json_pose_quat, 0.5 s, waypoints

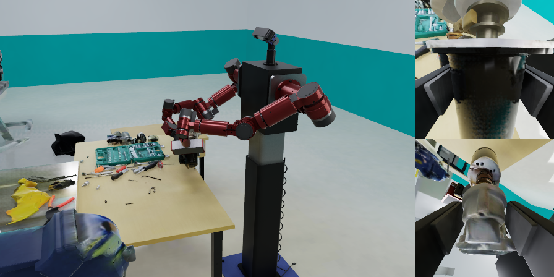R 434 -97 183, -7 98 -18, -86 -15 -48, 48. L 428 18 158, -35 -68 -64, -92 37 11, 62. Camera 941 1681 872, -32 -88 -34, -94 34 0
{"right": {"position": [0.434, -0.097, 0.183], "rotation": [0.539, -0.678, 0.364, 0.343], "gripper": 0.048}, "left": {"position": [0.428, 0.018, 0.158], "rotation": [0.377, 0.525, -0.738, 0.194], "gripper": 0.062}}

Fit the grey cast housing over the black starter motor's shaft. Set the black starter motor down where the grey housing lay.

{"right": {"position": [0.438, -0.083, 0.171], "rotation": [0.539, -0.678, 0.363, 0.344], "gripper": 0.004}, "left": {"position": [0.429, 0.019, 0.157], "rotation": [0.376, 0.526, -0.738, 0.193], "gripper": 0.021}}
